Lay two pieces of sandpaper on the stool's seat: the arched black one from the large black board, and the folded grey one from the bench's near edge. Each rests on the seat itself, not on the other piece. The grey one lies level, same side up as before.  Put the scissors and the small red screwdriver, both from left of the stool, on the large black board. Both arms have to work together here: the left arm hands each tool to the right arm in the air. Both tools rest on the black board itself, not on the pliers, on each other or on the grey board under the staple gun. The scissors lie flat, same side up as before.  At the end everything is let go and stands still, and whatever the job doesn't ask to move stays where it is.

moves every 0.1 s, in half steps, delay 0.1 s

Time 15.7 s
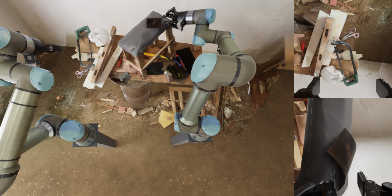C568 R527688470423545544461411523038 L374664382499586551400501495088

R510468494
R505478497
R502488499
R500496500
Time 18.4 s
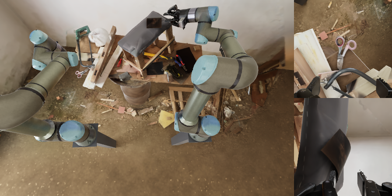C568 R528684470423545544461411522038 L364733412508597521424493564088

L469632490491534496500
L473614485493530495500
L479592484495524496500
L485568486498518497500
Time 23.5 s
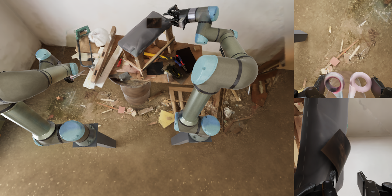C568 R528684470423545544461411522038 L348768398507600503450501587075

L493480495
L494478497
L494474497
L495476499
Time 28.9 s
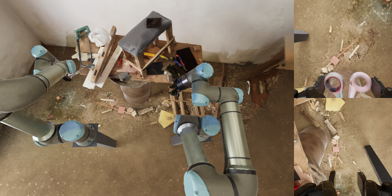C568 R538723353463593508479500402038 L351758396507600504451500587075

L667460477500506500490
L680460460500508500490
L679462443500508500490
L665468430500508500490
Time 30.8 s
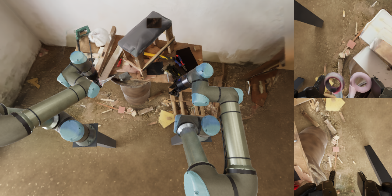C568 R538723353463593508479500402038 L417744377507600503464500593075

L741458534499552498490
L782460508500560500490
L804464474499562498490
L804474438499562498490
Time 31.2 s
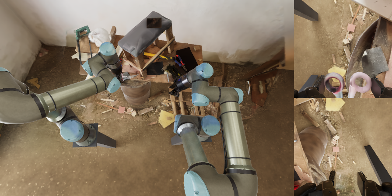C568 R538723353463593508479500402038 L462736382509600501497500600075

L785484409499556498490
L748492394499550498490
L688498398499538498490
L614500429500526500490
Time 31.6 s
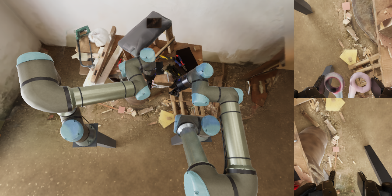C568 R538723353463593508479500402038 L512733366510599497531500595075

L550500467500512500490
L512502493
hold
hold
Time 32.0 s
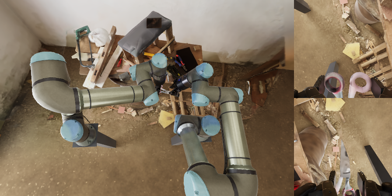C568 R538723353463593508479500402038 L522733359510599496539500592075

hold
L504490500
L509478499
L512470497
L512470497
L512470497
L511472498
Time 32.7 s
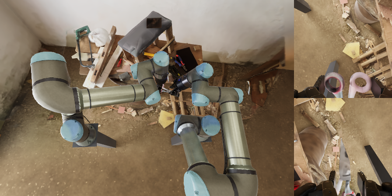C568 R538723353463593508479500402038 L524729359510599496539500592075

L508476498
L505482497
L505484497
L506486499
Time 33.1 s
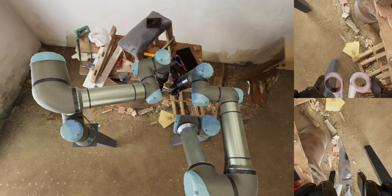C568 R538723353463593508479500402038 L525725359510599496539500592075

L504486500
L504488500
L502492499
L502494499
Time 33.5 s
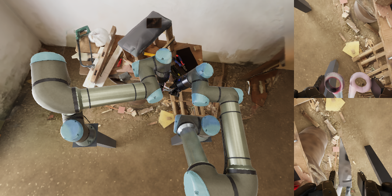C568 R538723353463593508479500402038 L526723359510599496539500592075

hold
hold
R500498500500500500462
R500498500500500500462
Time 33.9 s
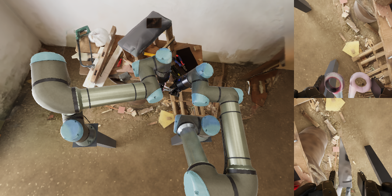C568 R538723353463593508479500402037 L526723359510599496539500592075

R500498500500500500465
R500500500498500501479
R500500500498500501479
R500500500500500500479
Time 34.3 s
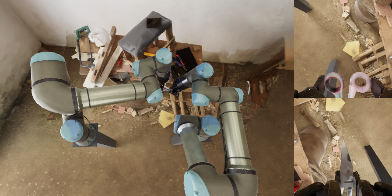C568 R538723353463593508480500402022 L526723358510599496539500592075

hold
hold
hold
hold
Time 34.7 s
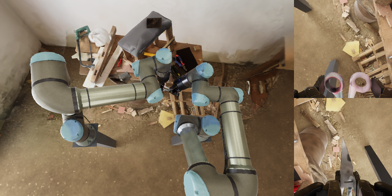C568 R538723353464593508480501402022 L526723359510599496539500592075

L501500502502500499514
L501500502502500499514
L501500502500500500514
L499500498498500501510
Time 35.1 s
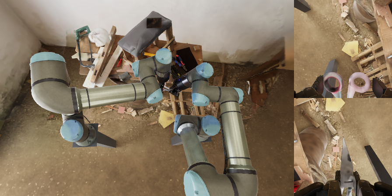C568 R538723353464593508480500402021 L526723359510599497539499592083

L499488498
L497480499
L497468499
L496466500
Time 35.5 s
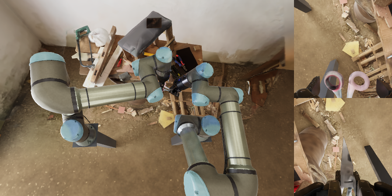C568 R538723353464593508480500402021 L526720359510599496539500592088

L497466499
L497468502
L498478501
L500490500
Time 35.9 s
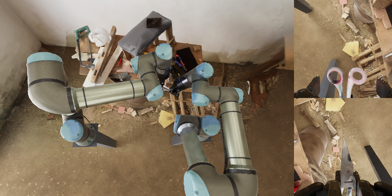C568 R538723353464593508480500402021 L525715359510599496539500592088

hold
hold
L491502508502496499500
L460512530502482496500
L415526561506462490500
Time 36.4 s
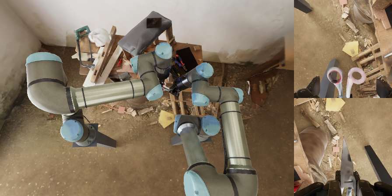C568 R538723353464593508480500402021 L524715360510599497537499593088

L371538581506446487500
L339548589509436483500
L319552582508432482500
L317554567508432482500
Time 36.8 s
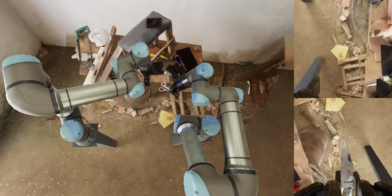C568 R538723353464593508480500402021 L500722374518598506503493600088

L331550547506438483500
L360540530505450485500
L409526514504468491500
L459510505502486496500
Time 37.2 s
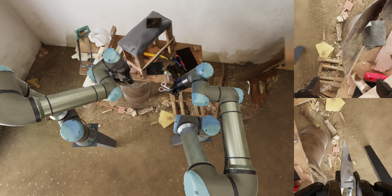C568 R538723353464593508480500402021 L471730383524595518466491594088

L491504501
hold
hold
hold
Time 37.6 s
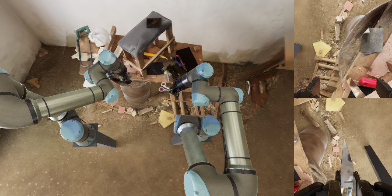C568 R538723353464593508480500402021 L468731383524595520463491592088

hold
L498506513500494500500
L491522544502480496500
L478546589504458491500
L457570626505440485500
L434588645506428483500
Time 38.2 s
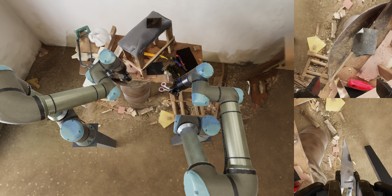C568 R538723353464593508480500402021 L466736393524594526447491585088

L409596647508424482500
L395596637510424481500
L390588614508432482500
L405572583507446484500
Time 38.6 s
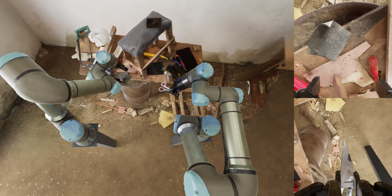C568 R538723353464593508480500402021 L450753419520589541414496551088

L434548550506466490500
L471522521502484496500
L491506505
hold
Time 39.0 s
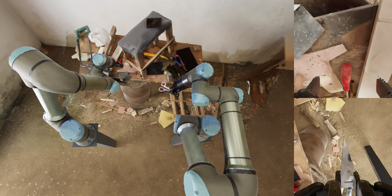C568 R538723353464593508480500402021 L439761428516587547405500532088

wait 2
R501498506498502501490
R505494529498508501490
R515488563498514501490
R525486599500520500490
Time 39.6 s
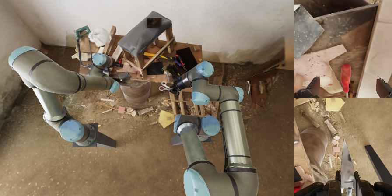C568 R539722356464593508477500403021 L439761428515587547405500532088

R537488629498526501490
R548494655498532501490
R562504675497536502490
R572518689498540501490
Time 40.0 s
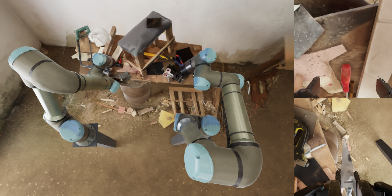C568 R546721380465593514461499408021 L439761428515587547405500532088

R584536697497542502490
R594556698497542502490
R599574692497542502490
R603588678499540503490
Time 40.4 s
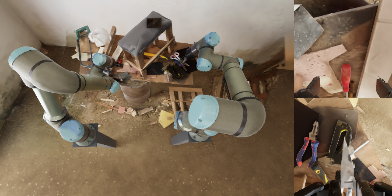C568 R561728416469593521438497421021 L439761428515587547405500532088

R602596660499538503490
R599600639498534504490
R588598616498530504490
R575588590499526503490
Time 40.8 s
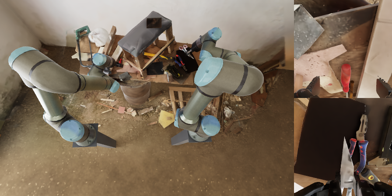C568 R580745445473592527422495438021 L439761428515587547405500532088

R556572565501520502490
R535546537500512500490
R516520516
R505504504
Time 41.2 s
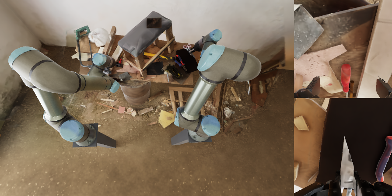C568 R589757455475592530415495447021 L439761428515587547405500532088

hold
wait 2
R498512501
R498524501498498501490
R497532502500496500490
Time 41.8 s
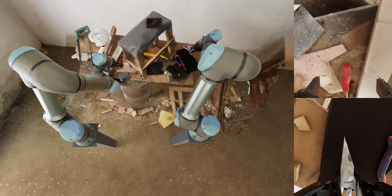C568 R589758456475592530415495447021 L439761428515587547405500532088

R497530502500494500490
R497526502
R496524500499496503490
R497518502
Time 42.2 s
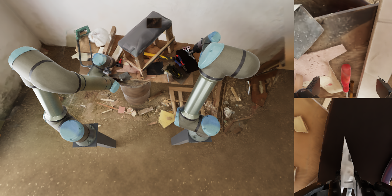C568 R589763456475592530416494445021 L439761428515587547405500532088

R498516501500496500490
R499512503
R498510501
R497510499
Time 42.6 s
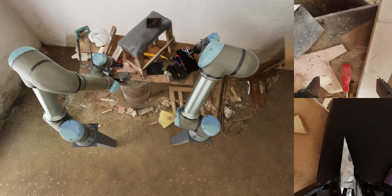C568 R589766456474592529417494444021 L439761428515587547405500532088

R497510499500498500490
R497508499
hold
R498500501501500502514
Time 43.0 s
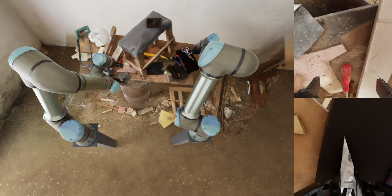C568 R588767456474592529418494443021 L439761428515587547405500532088

R498500501501500502512
R500500500500500500512
hold
R502490499
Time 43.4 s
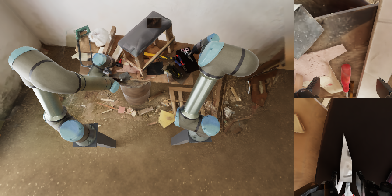C568 R588767456473592529418494443033 L439761428515587547405500532088

R498478501
R499470503500500500508
R499470503500500500508
R501470502500500500506
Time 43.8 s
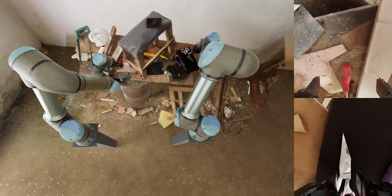C568 R588764456474592528418494443037 L439761428515587547405500532088

R500470500
R500468500
R501468502
R501478502
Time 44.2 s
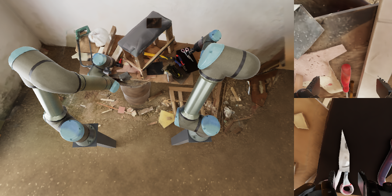C568 R588759456473592528418494443040 L439761428515587547405500532088

R501490502
hold
hold
L502508503500500500482
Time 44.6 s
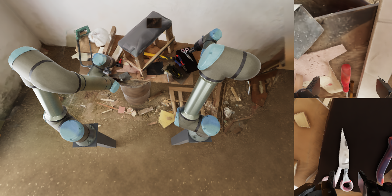C568 R588758456474592528418494443040 L439761428515587547405500532088

L504514507500500500482
L504520511500500500464
L504520511500500500480
L504520511500500500462
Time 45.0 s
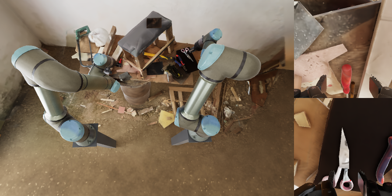C568 R588757456474592529418494443040 L439763430515587547405500531062

L503522510500500500478
L503524512500500500480
L504526514
L504522511
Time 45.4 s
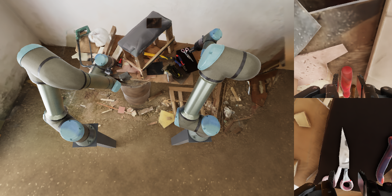C568 R588757456474592529418494443040 L440766432516587548405500531032

L502520508
L501516506
L501514506
L503512505
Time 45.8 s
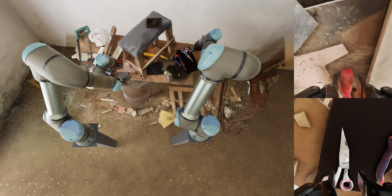C568 R588757456474592529418494443040 L441770433516587548405500531032

L503512505
L502508503
L500506500
L500502500500500500469
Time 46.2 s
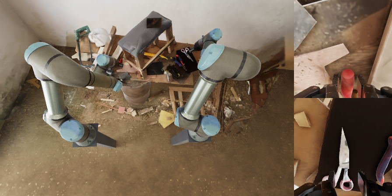C568 R588757456474592529418494443040 L441771434516587548405500531032

L500502500500500500469
L499502498500500500470
L499504498500500500480
L499502498500500500480
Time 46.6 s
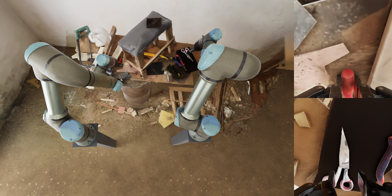C568 R588757456474592529418494443040 L441771434516586548405500531021

L500502500498500501480
L497494495498506501490
L496486489498510501490
L494478485500510500490
